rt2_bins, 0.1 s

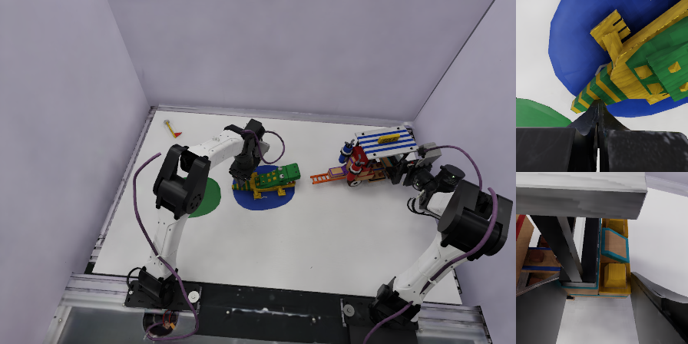R 471 -428 90, 92 29 -26, 30 -95 1, 63. L 385 120 37, 14 -7 -99, -44 -90 0, 0. Camera -135 50 882, 56 2 -83, 7 -100 3

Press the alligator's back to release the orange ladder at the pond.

0 128 126 128 128 128 128 193 128 128 128 128 128 128 255
